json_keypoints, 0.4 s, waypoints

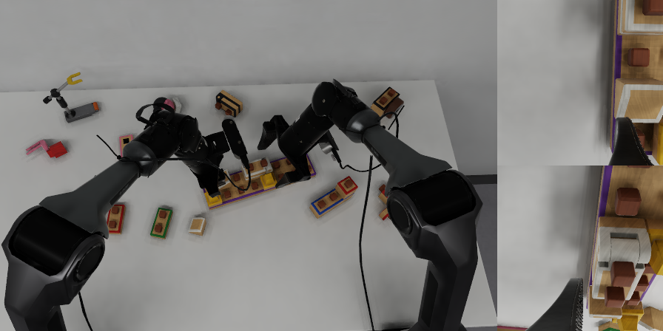R 372 -75 76, -11 46 -88, -95 -32 -4, 90. L 358 45 75, 6 -25 -97, -96 -27 1, 36. Camera 5 1 853, 43 -3 -90, -6 -100 1
{"right": {"points": [386.1, -130.6, 181.7, 424.4, -58.2, 78.3, 320.4, -92.7, 73.7]}, "left": {"points": [350.4, 75.3, 190.7, 330.6, 37.3, 75.2, 384.5, 52.4, 74.5]}}

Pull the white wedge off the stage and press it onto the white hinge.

{"right": {"points": [388.6, -113.3, 158.0, 424.0, -41.2, 53.3, 318.4, -71.5, 54.4]}, "left": {"points": [350.4, 75.4, 192.4, 331.5, 37.1, 76.9, 384.6, 52.0, 76.5]}}
